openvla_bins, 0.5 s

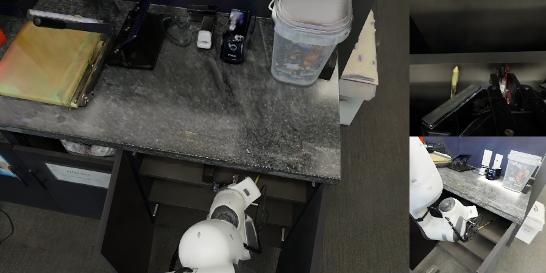R 101 165 1188, 16 -10 98, -97 -19 14, 18. Camera 1110, 0 -56 -83

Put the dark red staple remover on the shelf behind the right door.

130 122 138 130 128 126 0
